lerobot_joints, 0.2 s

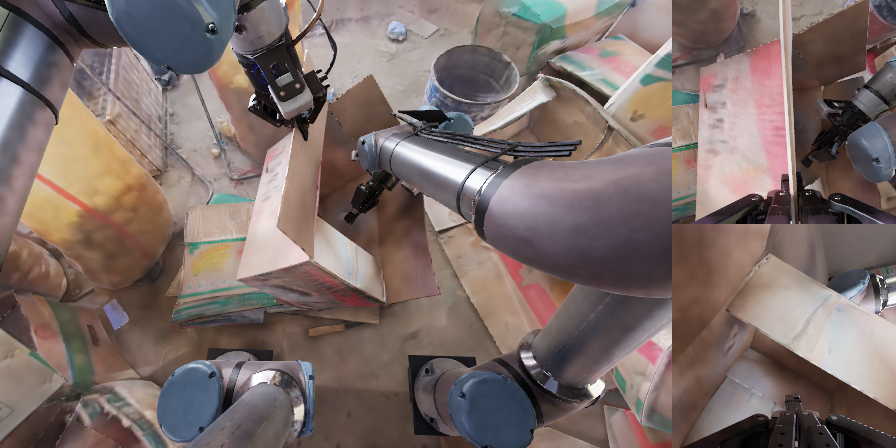R joints -70 -114 -103 -97 144 -46, 389 -17 324, -67 61 -42, -26 34 91, 0. L joints -89 -82 -90 -97 79 184, 435 78 570, 0 -19 -98, -3 -98 19, 5. Camera 82 0 945, 42 3 -91, 3 -100 -1
{"right_j1.pos": -69.6, "right_j2.pos": -114.3, "right_j3.pos": -103.2, "right_j4.pos": -97.4, "right_j5.pos": 143.7, "right_j6.pos": -45.6, "right_grip.pos": 0, "left_j1.pos": -88.8, "left_j2.pos": -81.9, "left_j3.pos": -90.4, "left_j4.pos": -97.2, "left_j5.pos": 78.9, "left_j6.pos": 183.7, "left_grip.pos": 6}

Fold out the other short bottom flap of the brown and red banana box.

{"right_j1.pos": -69.6, "right_j2.pos": -115.1, "right_j3.pos": -103.0, "right_j4.pos": -99.0, "right_j5.pos": 144.6, "right_j6.pos": -47.3, "right_grip.pos": 0, "left_j1.pos": -88.8, "left_j2.pos": -81.9, "left_j3.pos": -90.4, "left_j4.pos": -97.2, "left_j5.pos": 78.9, "left_j6.pos": 183.7, "left_grip.pos": 0}
